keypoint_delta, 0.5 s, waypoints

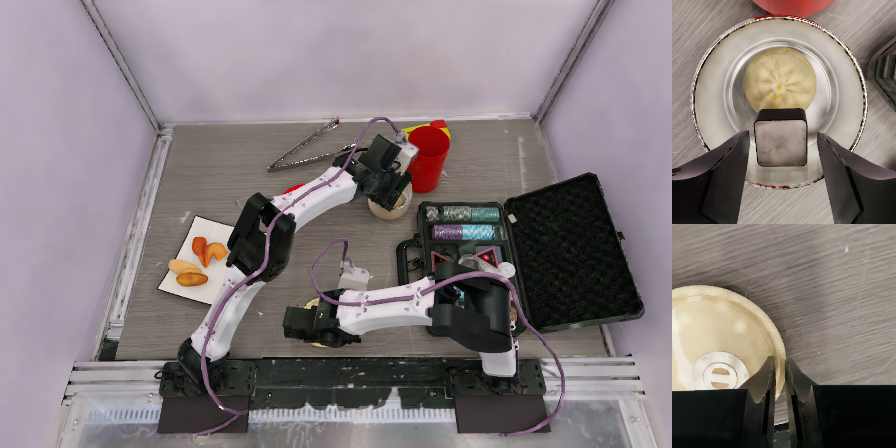R -2 941 281, 15 85 51, 97 -2 -25, 6. L 102 903 603, 42 78 47, 74 0 -67, 49. Camera 971, -2 87 50, 100 3 0

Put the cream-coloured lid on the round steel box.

R499500500507499497495500500 L475436481496499502503499496
